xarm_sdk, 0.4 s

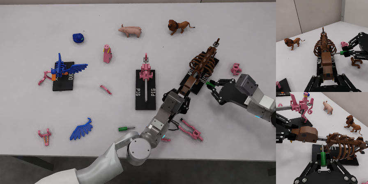R 512 -253 95, 63 69 -37, 78 -58 26, 11. L 488 -158 100, 79 -59 -19, -60 -80 0, 21. Camera 156 -5 848, 41 0 -91, -3 -100 -1
right.set_servo_cartesian([511.6, -252.7, 95.0, 145.2, -63.5, 85.4])
right.set_gripper_position(130)
left.set_servo_cartesian([487.9, -158.2, 99.9, -178.8, -79.2, -38.1])
left.set_gripper_position(245)

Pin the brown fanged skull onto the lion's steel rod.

right.set_servo_cartesian([511.4, -252.7, 94.8, 145.2, -63.5, 85.3])
right.set_gripper_position(0)
left.set_servo_cartesian([497.3, -165.3, 99.3, -178.8, -79.1, -38.0])
left.set_gripper_position(0)
